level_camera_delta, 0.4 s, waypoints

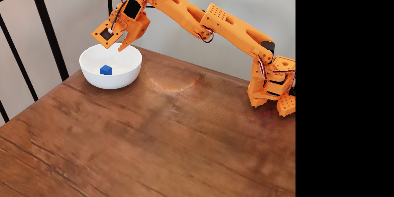R -68 390 700, -41 90 15, 72 42 -55, 34. Camera 485, 0 61 79, 100 0 0

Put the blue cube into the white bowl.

done
